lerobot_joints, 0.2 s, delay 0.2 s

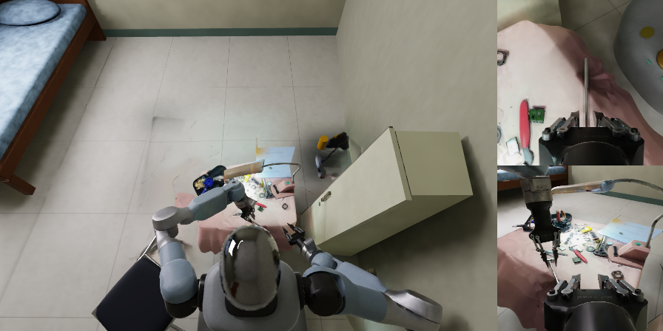R joints -95 21 9 126 39 0 19, 341 -182 134, 74 41 -52, 51 -86 5, 31. L joints 1 -67 54 -74 3 13 67, 414 -16 16, -19 -28 -94, -84 55 0, 24. Camera -83 -2 1435, 52 0 -85, -2 -100 -1
{"right_j1.pos": -95.1, "right_j2.pos": 21.2, "right_j3.pos": 8.5, "right_j4.pos": 125.7, "right_j5.pos": 39.4, "right_j6.pos": 0.0, "right_j7.pos": 18.6, "right_grip.pos": 29, "left_j1.pos": 0.7, "left_j2.pos": -67.0, "left_j3.pos": 54.4, "left_j4.pos": -74.0, "left_j5.pos": 3.1, "left_j6.pos": 13.3, "left_j7.pos": 67.3, "left_grip.pos": 23}

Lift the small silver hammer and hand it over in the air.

{"right_j1.pos": -95.1, "right_j2.pos": 21.2, "right_j3.pos": 8.5, "right_j4.pos": 125.7, "right_j5.pos": 39.4, "right_j6.pos": 0.0, "right_j7.pos": 18.6, "right_grip.pos": 29, "left_j1.pos": 1.4, "left_j2.pos": -67.7, "left_j3.pos": 54.7, "left_j4.pos": -72.6, "left_j5.pos": 3.3, "left_j6.pos": 12.4, "left_j7.pos": 66.6, "left_grip.pos": 23}
